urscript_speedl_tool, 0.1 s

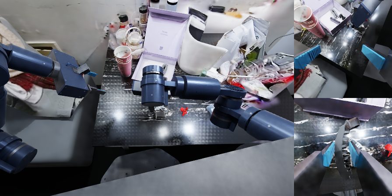R 34 621 345, 4 96 26, 99 0 -13, 29. L -187 457 316, 50 82 28, 50 0 -87, 91. Base. Head -12 62. Camera 705, 1 88 48, 100 -2 0

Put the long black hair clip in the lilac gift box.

speedl(in_tool([0.005, 0.007, -0.037, 0.00, 0.00, 0.00]), a=5) # right
rq_move(192) # right
speedl(in_tool([0.000, 0.000, 0.000, 0.00, 0.00, 0.00]), a=5) # left
rq_move(2) # left
set_base([0.000, 0.000, 0.00])
set_head([0.00, 0.00])
